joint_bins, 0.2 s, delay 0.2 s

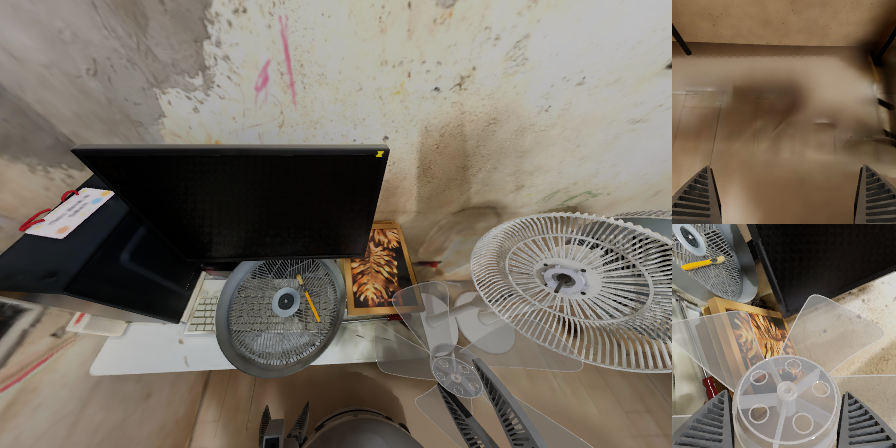R joints -76 -55 -26 -154 -32 -55 1, 489 -149 216, 93 17 -31, 36 -37 86, 90. L joints 68 1 0 -103 1 55 -1, 422 238 -181, 49 1 -87, -2 -100 -2, 119. Base. Camera 541 99 665, 58 -8 -81, -8 -100 3

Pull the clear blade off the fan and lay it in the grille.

155 157 104 135 128 112 144 170 128 128 128 128 128 128 128 254 128 128 128
